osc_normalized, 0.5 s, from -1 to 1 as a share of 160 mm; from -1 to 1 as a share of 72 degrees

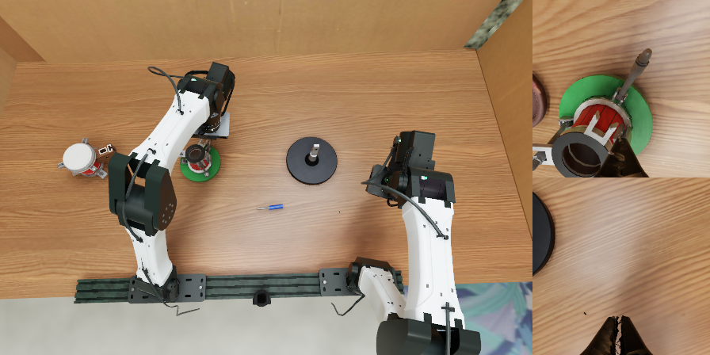R 223 -304 174, 31 -10 -95, -34 -94 -1, 0. L 402 136 119, 13 18 -98, -4 -98 -19, 0. Camera 4 -19 907, 32 0 -95, -3 -100 -1

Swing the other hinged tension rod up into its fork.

[0.000, 0.000, 0.000, 0.000, 0.000, 0.000, 1.00, 0.277, -0.070, -0.070, -0.013, -0.132, 0.431, 1.00]
